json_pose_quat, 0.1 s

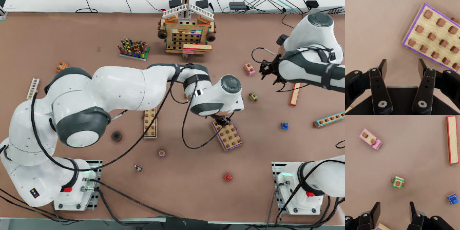R 411 -368 205, 0 -1 -100, -50 -86 1, 51. L 250 -121 106, -2 0 -100, -61 -79 2, 56. Camera -49 58 1044, 33 1 -95, 1 -100 -1
{"right": {"position": [0.411, -0.368, 0.205], "rotation": [0.005, 0.965, -0.261, -0.001], "gripper": 0.051}, "left": {"position": [0.250, -0.121, 0.106], "rotation": [0.005, 0.946, -0.323, -0.011], "gripper": 0.056}}

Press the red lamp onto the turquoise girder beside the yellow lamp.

{"left": {"position": [0.179, -0.143, 0.108], "rotation": [0.000, 0.936, -0.351, 0.001], "gripper": 0.055}}
